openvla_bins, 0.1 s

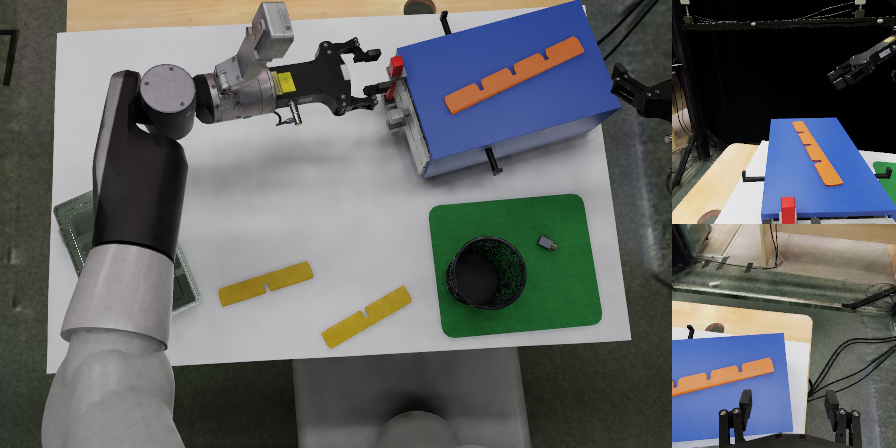R 359 -173 658, -16 -71 69, 98 -19 3, 69. L 47 -191 737, 93 -22 30, 28 95 -16, 37. Camera 816, 0 -17 -98

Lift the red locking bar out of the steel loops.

128 128 128 128 128 128 255 133 127 130 128 128 130 133
